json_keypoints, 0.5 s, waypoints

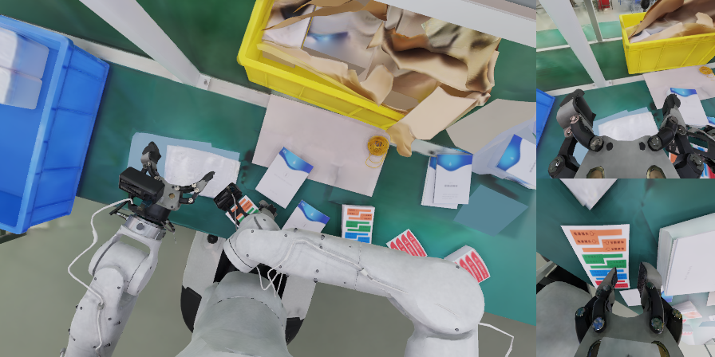R 230 46 18, 1 0 -100, 86 -51 1, 36. L 349 237 207, 94 -16 -29, -17 -98 -1, 120. Camera 408 65 782, -10 -1 -100, 28 -96 -1
{"right": {"points": [228.8, 45.9, 137.8, 206.0, 60.1, 17.6, 253.8, 31.4, 18.0]}, "left": {"points": [235.5, 257.1, 241.6, 336.5, 168.4, 206.5, 361.1, 306.4, 208.2]}}

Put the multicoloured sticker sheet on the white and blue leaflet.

{"right": {"points": [227.3, 45.9, 133.8, 204.5, 60.2, 13.6, 252.2, 31.6, 14.0]}}
